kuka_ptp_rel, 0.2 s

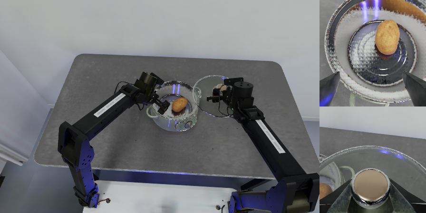R joints 10 80 65 -12 1 -1, 440 -231 252, 86 14 -49, 17 -99 1, 45. L joints -29 104 93 -40 5 8, 410 40 186, 45 -39 -80, -65 -76 0, 87. Camera -95 10 915, 54 3 -84, 5 -100 0

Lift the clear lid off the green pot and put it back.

R: PTP_REL {A1 5.82, A2 1.70, A3 1.25, A4 -1.13, A5 0.49, A6 0.29}
R: GRIP(0.0)
L: PTP_REL {A1 2.92, A2 -9.68, A3 -9.48, A4 -0.05, A5 -1.84, A6 -2.69}
L: GRIP(87.8)
